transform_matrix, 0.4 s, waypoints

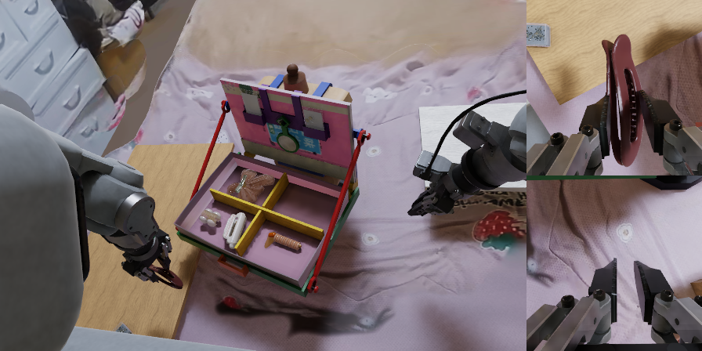R 480 -249 186, 17 48 -86, 94 -35 0, 17. L 305 227 191, 7 18 -98, 92 -40 -1, 24. Camera 1 -193 860, 61 29 -74, 19 -96 -22
right matrix: 0.299 0.938 0.175 0.480 0.804 -0.346 0.484 -0.249 0.514 -0.004 -0.858 0.186; gripper: 0.017
left matrix: 0.391 0.918 0.069 0.305 0.900 -0.396 0.181 0.227 0.193 -0.009 -0.981 0.191; gripper: 0.024

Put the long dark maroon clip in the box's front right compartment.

right matrix: 0.300 0.938 0.175 0.480 0.804 -0.347 0.483 -0.249 0.514 -0.004 -0.858 0.186; gripper: 0.018
left matrix: 0.357 0.934 0.029 0.363 0.930 -0.358 0.085 0.077 0.090 -0.003 -0.996 0.216; gripper: 0.000
